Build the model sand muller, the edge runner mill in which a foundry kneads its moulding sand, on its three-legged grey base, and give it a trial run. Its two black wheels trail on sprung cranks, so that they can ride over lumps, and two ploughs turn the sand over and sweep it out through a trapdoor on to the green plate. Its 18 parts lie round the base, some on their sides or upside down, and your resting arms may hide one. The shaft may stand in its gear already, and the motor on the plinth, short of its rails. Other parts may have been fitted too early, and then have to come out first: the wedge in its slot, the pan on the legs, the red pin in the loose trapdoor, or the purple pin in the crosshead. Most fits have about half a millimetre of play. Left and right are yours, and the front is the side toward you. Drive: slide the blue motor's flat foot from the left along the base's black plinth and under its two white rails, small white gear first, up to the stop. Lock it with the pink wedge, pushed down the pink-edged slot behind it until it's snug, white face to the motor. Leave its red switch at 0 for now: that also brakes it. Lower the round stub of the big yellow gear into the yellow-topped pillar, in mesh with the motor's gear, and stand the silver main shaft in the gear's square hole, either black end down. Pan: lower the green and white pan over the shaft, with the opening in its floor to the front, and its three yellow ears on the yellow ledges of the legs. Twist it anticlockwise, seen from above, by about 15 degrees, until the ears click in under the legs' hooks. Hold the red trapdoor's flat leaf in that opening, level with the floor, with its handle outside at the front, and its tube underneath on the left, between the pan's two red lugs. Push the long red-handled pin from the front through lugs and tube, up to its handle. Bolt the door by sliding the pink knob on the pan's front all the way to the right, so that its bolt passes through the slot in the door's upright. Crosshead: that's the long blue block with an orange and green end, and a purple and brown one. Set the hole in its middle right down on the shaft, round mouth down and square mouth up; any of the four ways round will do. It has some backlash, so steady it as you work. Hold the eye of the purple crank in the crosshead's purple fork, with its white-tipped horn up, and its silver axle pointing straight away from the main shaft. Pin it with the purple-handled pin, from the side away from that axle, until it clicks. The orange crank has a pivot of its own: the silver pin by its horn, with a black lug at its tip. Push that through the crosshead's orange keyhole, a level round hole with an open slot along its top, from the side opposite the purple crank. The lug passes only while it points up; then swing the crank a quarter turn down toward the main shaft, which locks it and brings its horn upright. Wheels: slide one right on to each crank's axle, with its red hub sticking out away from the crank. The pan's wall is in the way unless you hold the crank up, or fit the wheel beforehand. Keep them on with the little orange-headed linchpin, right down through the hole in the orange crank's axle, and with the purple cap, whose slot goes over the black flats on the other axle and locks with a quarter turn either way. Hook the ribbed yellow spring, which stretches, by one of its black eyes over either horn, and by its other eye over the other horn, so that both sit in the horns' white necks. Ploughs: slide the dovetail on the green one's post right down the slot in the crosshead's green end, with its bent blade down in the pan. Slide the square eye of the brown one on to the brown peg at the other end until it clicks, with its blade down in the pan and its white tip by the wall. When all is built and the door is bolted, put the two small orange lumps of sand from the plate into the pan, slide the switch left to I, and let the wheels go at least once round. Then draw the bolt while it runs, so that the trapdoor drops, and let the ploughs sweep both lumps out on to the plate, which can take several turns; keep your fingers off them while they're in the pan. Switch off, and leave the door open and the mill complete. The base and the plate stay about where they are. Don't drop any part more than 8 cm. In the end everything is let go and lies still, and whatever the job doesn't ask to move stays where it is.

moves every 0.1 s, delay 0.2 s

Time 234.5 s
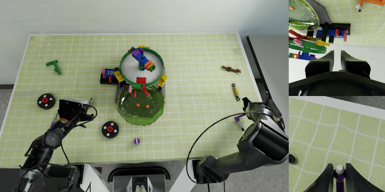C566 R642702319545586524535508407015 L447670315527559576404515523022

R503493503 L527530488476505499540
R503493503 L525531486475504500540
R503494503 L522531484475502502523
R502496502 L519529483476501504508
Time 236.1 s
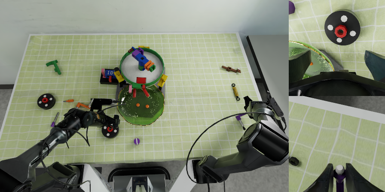C566 R643701320546585525535509407015 L466695303525595520403523512101

L500506496495500503500
L500504498497500502500
L500502499
L500502499
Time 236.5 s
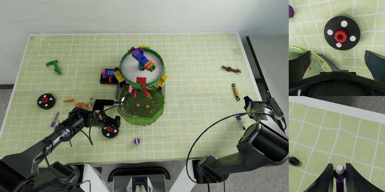C566 R643701320546585525535509407015 L466697302522596516403521510101

L500502499
L500502499
hold
hold
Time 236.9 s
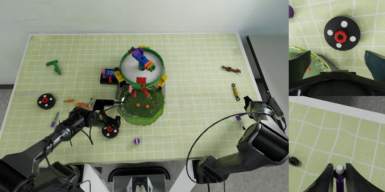C566 R643701320546585525535509407015 L467697302522596515403521510101

hold
L500507496496499504500
L500512493493499508500
L500514491492498510500
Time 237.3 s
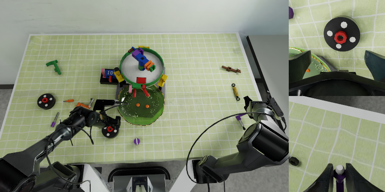C566 R643701320546585525535509407015 L467698302521597514402520510101

L499510493494498507500
L498508494495498507500
L498507495496498506500
L498508495496498507500
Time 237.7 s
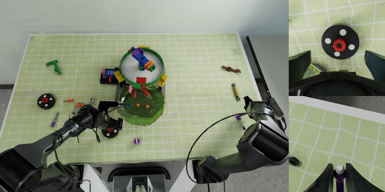C566 R643701320546585525535509407015 L467702299512599506401511507101

L498508495496498507500
L498508495496498507500
L498507496496498506500
L498504498498499504500
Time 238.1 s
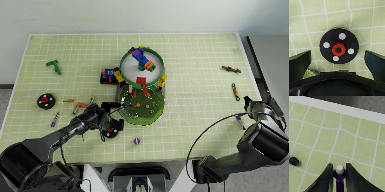C566 R643701320546585525535509407015 L467704298505600502400505505101

L499502499
hold
hold
hold
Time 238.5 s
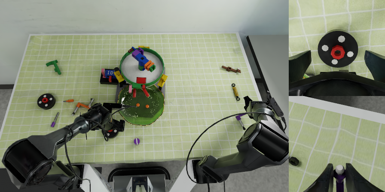C566 R643701320546585525535509407015 L466706297501600499400501504101

L500503499
L500506499
L500506500
L499508499
L499510499
L499509500
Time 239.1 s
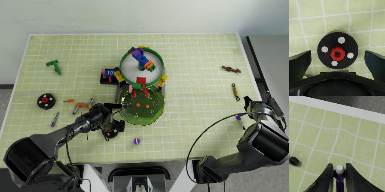C566 R643701320546585525535509407015 L466707297500600498400500504101

L499510500
L499510499
L499509499
L499510499
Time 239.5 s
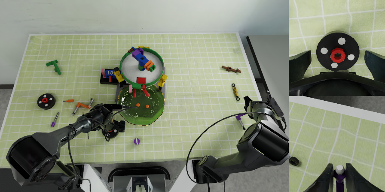C566 R643701320546585525535509407015 L466709297500600498400500504101

L499510499
L499509499
L500509499
L500510499
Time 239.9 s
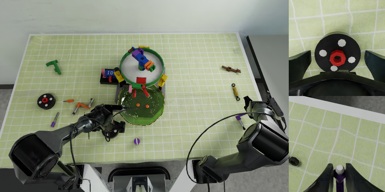C566 R643701320546585525535509407015 L466711297499600499400499504101

L500509499
L499507499
L499504498
L499503498
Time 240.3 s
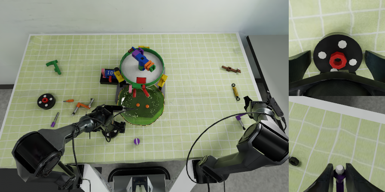C566 R643701320546585525535509407015 L466714297499600499400499504101

L499503498
L499503499
L500502499
hold
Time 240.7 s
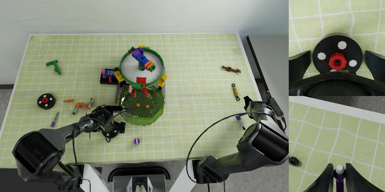C566 R643701320546585525535509407015 L466714297499600499400499504101

hold
L500500500500500500460
L500500500500500500460
L500500500500500500460
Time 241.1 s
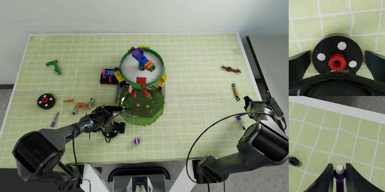C566 R643701320546585525535509407015 L466714297500600499400500504094

L500500500500500500460
L500500500500500500460
L500500500500499500460
hold
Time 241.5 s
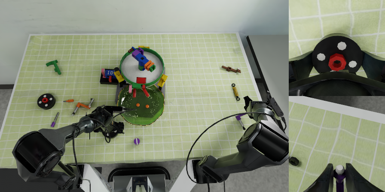C566 R643701320546585525535509407015 L466714297500600499400500504084

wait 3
R498486510502493496490 L500485501
R496472521503486491490 L500471502501500499490
R493462530503481487490 L502454510507502497490
R491457535504478486490 L504442518514504494490
R489455534504477485490 L503436523519505492490
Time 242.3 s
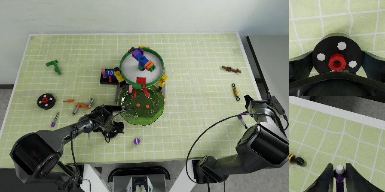C566 R643696322548583530542508409015 L466711297500600499400500504084

R487454532504477484490 L501433524522505492490
R485453530504479484490 L498430522523505492490
R483453529504479484490 L496428519524505493490
R481451527504479483490 L494426515525504492490
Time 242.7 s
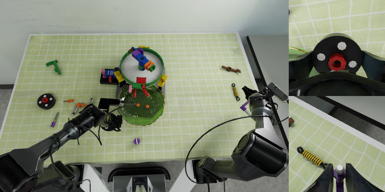C566 R639681333551573545563504423015 L467692303508598518401506508084

R479450526504479482490 L493425511525503492490
R478449524505480482490 L493426506525501491490
R476448522505481482490 L494426502525500490490
R474447519505481481490 L499429497523497487490
